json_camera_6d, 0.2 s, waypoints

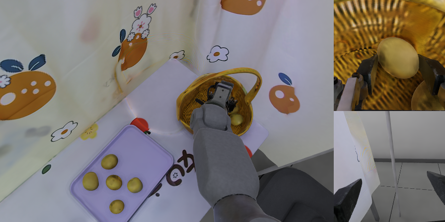R 520 -238 705, -84 -30 44, 48 -80 37, 88. L 220 -59 816, 37 -31 88, 90 35 -25, 51. Camera 753, -1 -41 -91
{"right": {"position": [0.520, -0.238, 0.705], "rotation": [-0.245, -0.521, -0.818, 0.476, -0.800, 0.366], "gripper": 0.088}, "left": {"position": [0.220, -0.059, 0.816], "rotation": [0.229, -0.883, -0.410, 0.902, 0.351, -0.252], "gripper": 0.051}}

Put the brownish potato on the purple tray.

{"right": {"position": [0.520, -0.238, 0.705], "rotation": [-0.245, -0.521, -0.818, 0.476, -0.800, 0.366], "gripper": 0.088}, "left": {"position": [0.219, -0.056, 0.806], "rotation": [0.224, -0.885, -0.409, 0.905, 0.345, -0.250], "gripper": 0.038}}
